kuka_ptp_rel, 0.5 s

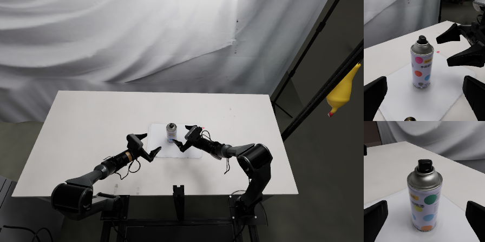R joints 31 100 -35 -26 -44 13, 333 -14 132, 59 74 -33, 78 -63 -1, 99. L joints -11 76 -16 53 -43 -31, 270 132 170, 67 -67 -33, -71 -71 0, 99. Camera -172 -18 1039, 54 0 -84, -1 -100 -1

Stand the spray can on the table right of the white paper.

R: PTP_REL {A1 3.08, A2 8.15, A3 -8.36, A4 4.02, A5 0.85, A6 -1.88}
R: GRIP(99.8)
L: PTP_REL {A1 0.39, A2 0.44, A3 0.23, A4 -0.19, A5 -1.06, A6 0.60}
L: GRIP(99.8)
